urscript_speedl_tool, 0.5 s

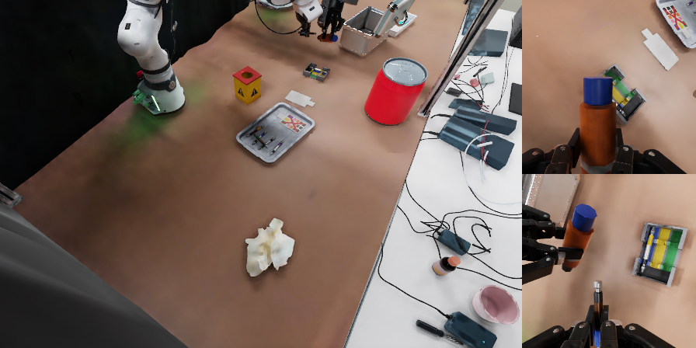R 206 689 1226, 23 88 41, -22 46 -86, 9. L 314 740 1279, -18 83 -53, -91 -34 -23, 37. Camera 868, 0 83 56, 100 0 0

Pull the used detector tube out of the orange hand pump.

speedl(in_tool([0.000, 0.000, 0.000, 0.00, 0.00, 0.00]), a=5) # right
rq_move(255) # right
speedl(in_tool([-0.194, 0.000, 0.008, 0.20, -0.79, 1.42]), a=5) # left
rq_move(255) # left
